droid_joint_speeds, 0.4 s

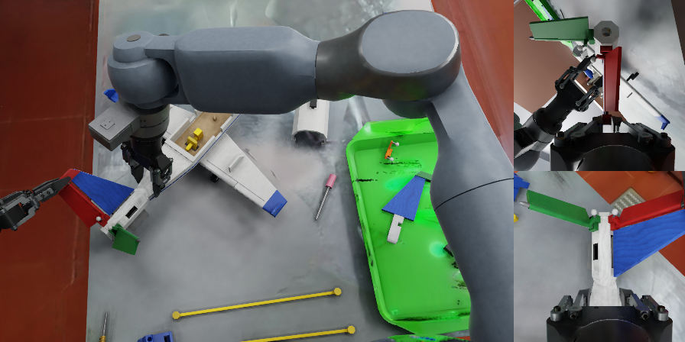R joints -148 -82 104 66 30 -20 -67, 501 101 74, -13 22 -97, 86 51 0, 41. L joints -27 -24 93 -74 70 -10 -63, 528 225 159, 32 -93 -19, 62 36 -70, 12. Camera 113 41 900, 38 -16 -91, -38 -92 0

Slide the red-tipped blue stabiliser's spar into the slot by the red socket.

[0.00, 0.00, 0.00, 0.00, 0.00, 0.00, 0.00, 0.74, 0.06, 0.02, 0.00, 0.00, -0.08, 0.04, -0.02, 1.00]
